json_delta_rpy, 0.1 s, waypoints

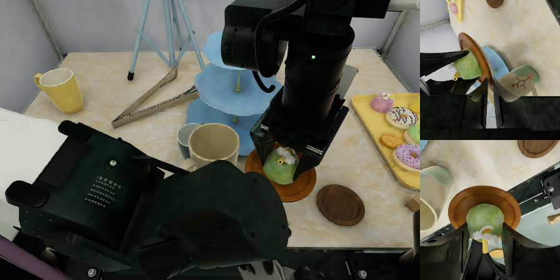R 112 -85 167, 13 -11 -98, -59 -81 1, 45. L 74 -41 155, 47 -65 -59, -32 50 -81, 8. Camera -126 15 477, 68 2 -74, 1 -100 -2

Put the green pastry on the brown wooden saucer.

{"right": {"position": {"x": -0.4, "y": -0.7, "z": -0.3}, "rotation": {"roll": 0.2, "pitch": 0.2, "yaw": -0.1}, "grip": 0.69}, "left": {"position": {"x": 0.3, "y": -2.0, "z": 2.4}, "rotation": {"roll": -0.7, "pitch": -0.2, "yaw": -0.1}, "grip": 0.00}}
